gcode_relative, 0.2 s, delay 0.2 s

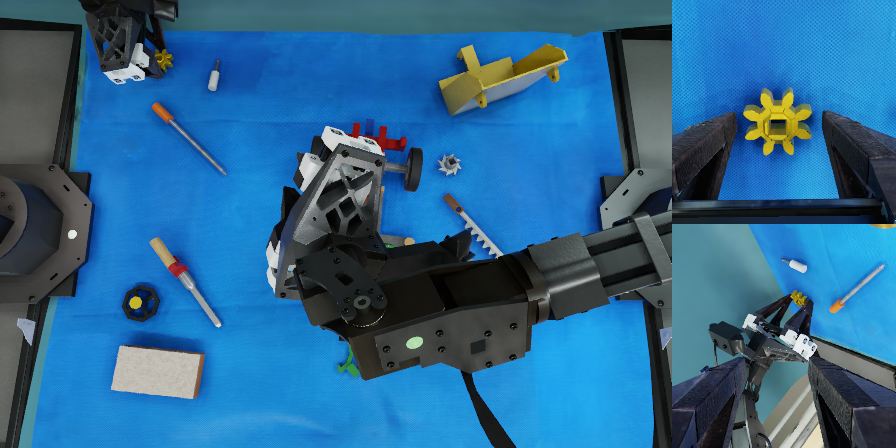R 11 50 230, 72 26 -64, -69 37 -62, 35. L 278 292 17, 1 -26 -97, -100 -3 0, 48. Camera -136 20 657, 23 -1 -97, 1 -100 1

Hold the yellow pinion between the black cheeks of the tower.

T1 G91 G1 X0.0 Y0.0 Z0.0 A0.0 B0.0 C0.0 S36.2
T2 G91 G1 X-0.2 Y-0.4 Z0.2 A0.0 B0.0 C0.0 S5.1
